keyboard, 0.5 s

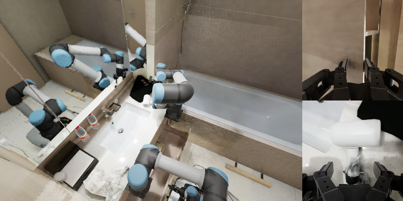R 28 988 951, -22 94 -27, 8 29 95, 70. L 181 1504 261, -77 50 39, -44 -87 23, 29. Camera 1742, 0 75 66, 100 0 0

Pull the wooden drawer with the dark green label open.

R> f2 w1 x1 L> d5 s2
